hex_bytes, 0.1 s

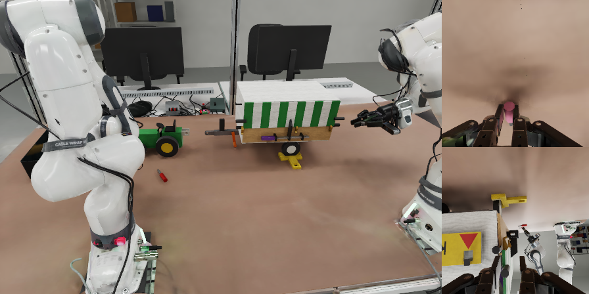R 612 519 1040, -95 31 -9, 8 -3 -100, 25. L -424 707 873, -1 84 54, -100 0 -3, 13. Camera 723, 0 53 85, 100 -1 0

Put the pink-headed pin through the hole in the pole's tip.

800800800800800800B337B27FC77C800800800FF8
